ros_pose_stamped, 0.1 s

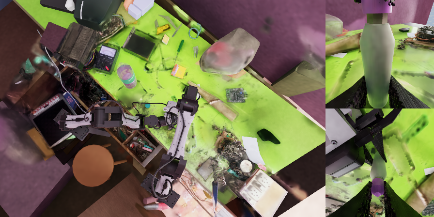R 390 -181 424, 0 -3 -100, 97 26 -1, 19. L 388 -182 330, 70 -71 -11, -71 -70 0, 29. Camera 198 -189 1506, 15 11 -98, 58 -82 0
right_pose: {position: {x: 0.3896, y: -0.1814, z: 0.4240}, orientation: {x: 0.610, y: 0.793, z: -0.012, w: 0.007}}
right_gripper: {position: 0.0187}
left_pose: {position: {x: 0.3883, y: -0.1820, z: 0.3296}, orientation: {x: 0.686, y: -0.286, z: 0.617, w: 0.257}}
left_gripper: {position: 0.0289}

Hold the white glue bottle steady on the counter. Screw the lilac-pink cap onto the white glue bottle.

right_pose: {position: {x: 0.3909, y: -0.1816, z: 0.4207}, orientation: {x: 0.613, y: 0.790, z: -0.001, w: 0.004}}
right_gripper: {position: 0.0000}
left_pose: {position: {x: 0.3883, y: -0.1820, z: 0.3295}, orientation: {x: 0.686, y: -0.286, z: 0.617, w: 0.257}}
left_gripper: {position: 0.0000}
